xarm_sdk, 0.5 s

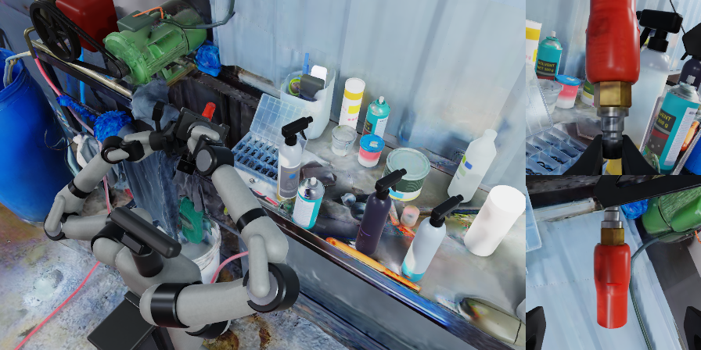R 318 106 263, 70 54 -47, -40 84 37, 77. L 340 152 180, 56 -80 20, -82 -52 24, 10. Camera -299 -523 1053, 54 38 -75, 58 -81 0
right.set_servo_cartesian([318.0, 106.2, 262.6, 141.8, 53.3, 173.5])
right.set_gripper_position(723)
left.set_servo_cartesian([340.0, 151.7, 180.4, 50.8, -71.8, 72.9])
left.set_gripper_position(93)

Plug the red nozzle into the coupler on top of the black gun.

right.set_servo_cartesian([358.8, 140.3, 231.0, 141.5, 53.3, 173.4])
right.set_gripper_position(409)
left.set_servo_cartesian([340.1, 151.7, 180.3, 50.5, -71.8, 73.2])
left.set_gripper_position(0)
